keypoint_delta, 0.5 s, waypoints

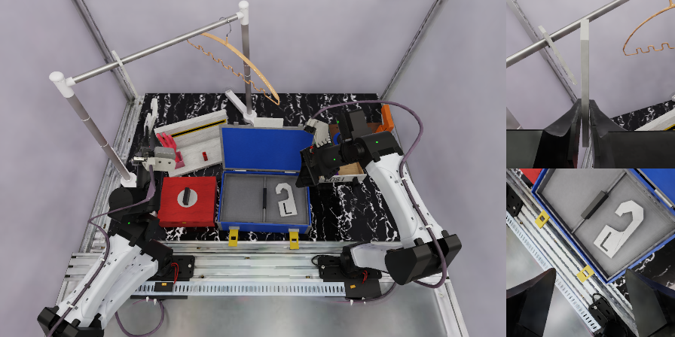R 158 703 379, -65 74 19, 66 42 63, 76. L -261 553 429, 5 -45 89, 85 48 20, 7. Camera 947, 0 86 50, 100 0 0

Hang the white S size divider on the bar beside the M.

R500501501497498496503502502 L493461530388471472400494463
